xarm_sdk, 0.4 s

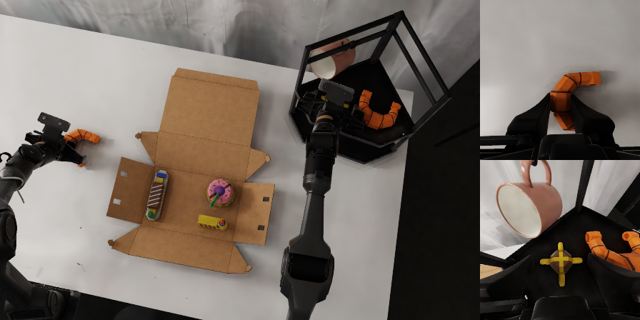R 624 -296 186, 75 -13 -64, -17 -99 0, 99. L 422 390 26, 51 -1 -86, -18 -98 -9, 36. Camera 122 -165 1272, 27 6 -96, 21 -98 0
right.set_servo_cartesian([624.0, -296.2, 186.0, 179.9, -49.9, -9.4])
right.set_gripper_position(842)
left.set_servo_cartesian([422.4, 390.0, 25.8, -173.8, -29.8, -13.3])
left.set_gripper_position(303)

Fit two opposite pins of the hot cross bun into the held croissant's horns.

right.set_gripper_position(369)
left.set_servo_cartesian([422.4, 390.0, 25.8, -173.9, -29.8, -13.3])
left.set_gripper_position(0)
